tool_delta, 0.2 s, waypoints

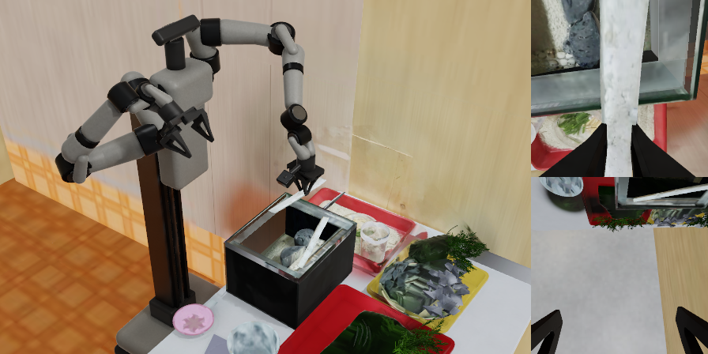R -174 829 1357, 65 63 -43, 56 -2 83, 89. L 122 1107 1541, 0 100 2, -71 -1 70, 18. Camera 1337, 0 56 83, 100 0 0

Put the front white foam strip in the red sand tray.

L477497497502500503493
